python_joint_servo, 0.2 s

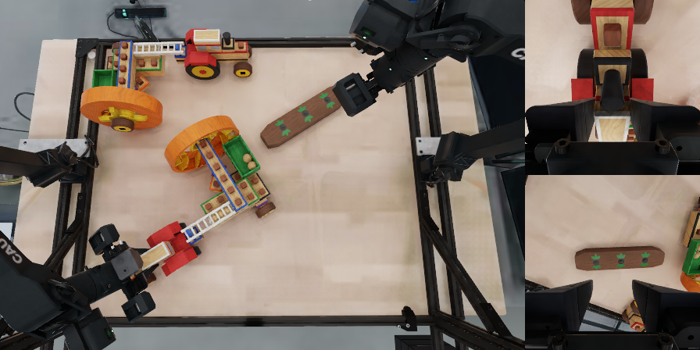R joints -21 81 89 -86 1 36, 100 -220 253, 8 17 -98, -53 84 10, 44. L joints -58 99 71 -62 -31 -89, -218 222 118, 27 -44 -85, 85 52 0, 31. Camera -172 -22 805, 20 0 -98, -1 -100 0
right.servo_j([-0.372, 1.412, 1.545, -1.508, 0.014, 0.635])
right.gripper.move(0.044)
left.servo_j([-1.012, 1.733, 1.246, -1.079, -0.549, -1.560])
left.gripper.move(0.031)

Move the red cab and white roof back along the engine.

right.gripper.move(0.046)
left.servo_j([-1.039, 1.739, 1.253, -1.097, -0.542, -1.590])
left.gripper.move(0.000)
